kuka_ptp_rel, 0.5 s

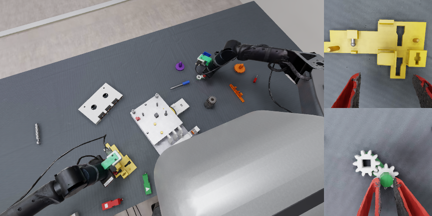R joints 23 133 -96 -15 -60 13, 532 -349 27, 22 12 -97, 46 -89 0, 13. L joints -14 112 -37 30 68 -6, 271 263 70, 9 -24 -97, -95 -32 -1, 53. Camera 169 76 773, 34 -15 -93, -40 -91 0

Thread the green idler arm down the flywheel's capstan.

R: PTP_REL {A1 3.88, A2 0.00, A3 10.55, A4 1.13, A5 -4.90, A6 -3.04}
R: GRIP(0.0)
L: PTP_REL {A1 -0.01, A2 0.02, A3 -0.03, A4 -0.08, A5 0.04, A6 0.04}
L: GRIP(54.5)
